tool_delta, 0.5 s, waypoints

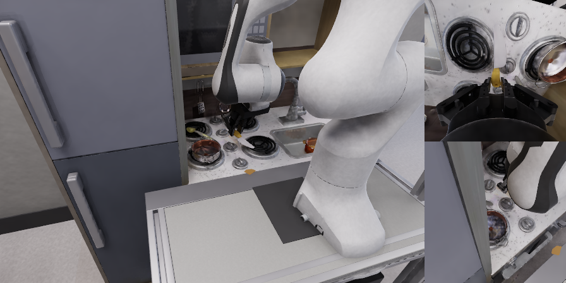R 85 467 750, -11 97 21, -90 0 -44, 25. Camera 588, 0 57 82, 100 0 0

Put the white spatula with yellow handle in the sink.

R560321478505506456475
